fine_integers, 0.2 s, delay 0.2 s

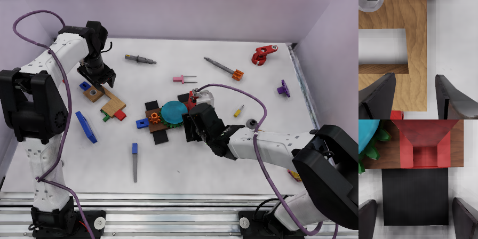R 314 -83 19, 67 20 -71, 27 -96 -1, 61. L 464 263 59, 16 20 -97, 77 -64 0, 34. Camera -2 3 704, 46 -3 -89, 0 -100 3
31366,-8292,1915,-27776,-3787,-11333,6084,46409,26259,5850,-27246,-12803,-3548,3405

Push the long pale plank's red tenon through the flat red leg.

31281,-8390,2242,-27763,-4007,-11436,6245,46415,26258,5855,-27267,-12783,-3545,3318
